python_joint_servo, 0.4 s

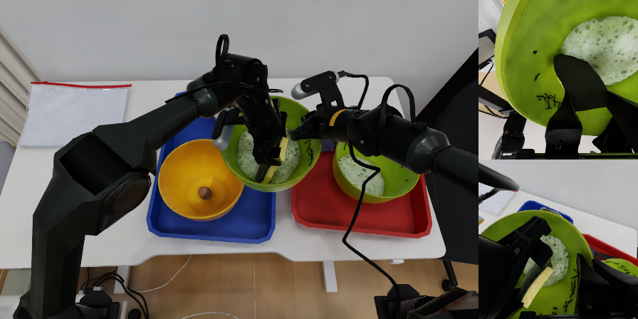R joints 24 92 -54 -6 17 7, 386 -138 285, 59 23 -77, 39 -92 2, 6. L joints -42 126 -111 -17 68 -113, 327 -69 262, -10 -36 -93, 97 -24 -1, 55. Camera 7 17 849, 45 -1 -89, -1 -100 0
right.servo_j([0.419, 1.598, -0.940, -0.101, 0.289, 0.115])
right.gripper.move(0.006)
left.servo_j([-0.724, 2.202, -1.930, -0.296, 1.190, -1.965])
left.gripper.move(0.055)

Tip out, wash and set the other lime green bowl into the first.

right.servo_j([0.413, 1.599, -0.938, -0.092, 0.292, 0.108])
right.gripper.move(0.000)
left.servo_j([-0.716, 2.136, -1.889, -0.207, 0.948, -1.797])
left.gripper.move(0.018)
